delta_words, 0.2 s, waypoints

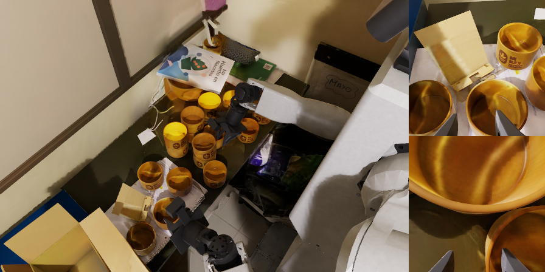R 62 903 625, -37 89 -27, -58 1 82, 34. L -92 795 294, -64 50 58, 67 0 74, 27. Camera 974, 0 82 58, 100 0 0

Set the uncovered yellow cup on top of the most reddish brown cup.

R left 5 down 12 away 1 tipaway 1 cw 1 tipleft 1 open 1 L left 1 down 1 near 2 tipaway 0 open 1
